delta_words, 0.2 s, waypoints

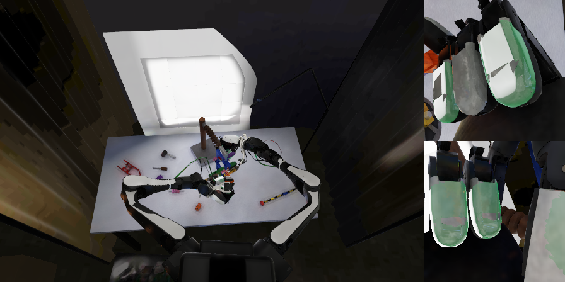R 39 1122 664, -86 18 -48, 48 -5 -88, 14, tips 45 96 72, 49 56 76, 24 79 11, 36 79 -5, 51 78 -21. L 103 1153 534, 57 27 78, 29 82 -50, 11, tips 22 -94 65, 22 -54 68, 16 -78 7, 32 -76 -5, 50 -74 -17. Camera 1306, 0 83 56, 100 0 0

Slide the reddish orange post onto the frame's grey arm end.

R near 2 tipnear 1 ccw 1 close 14t500500500i500499500 L left 1 down 2 near 2 tipaway 0 open 26t500494502i500505502
